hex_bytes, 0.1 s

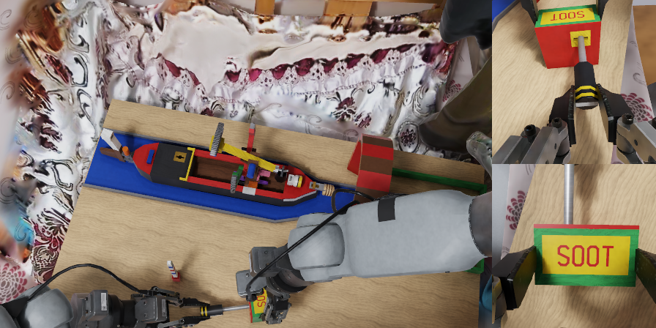R 26 1102 211, -25 97 -3, -13 0 99, 76. L -76 1109 184, 86 50 11, 12 0 -99, 19. Camera 1290, 0 92 40, 100 0 0

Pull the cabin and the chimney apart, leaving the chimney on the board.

800800800800800800A6C7F17FE7E6800800800FFF
